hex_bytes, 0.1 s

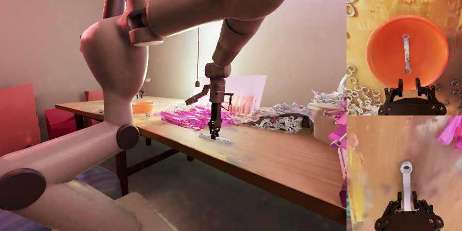R 171 221 678, 0 100 0, 59 0 81, 22. L -264 127 1354, 0 100 0, -78 0 -62, 28. Camera 244, 0 20 98, 100 0 0

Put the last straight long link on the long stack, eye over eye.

7FF8077F28008008009AB800800800800800800993
